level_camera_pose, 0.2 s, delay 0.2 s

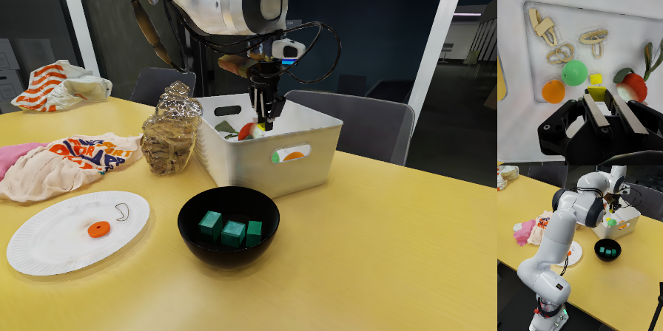R 46 208 637, 3 100 9, -50 -6 87, 32. Camera 332, 0 47 88, 100 -1 0
R512552409503600509450494587032

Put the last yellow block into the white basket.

R519573421502598518456485589000
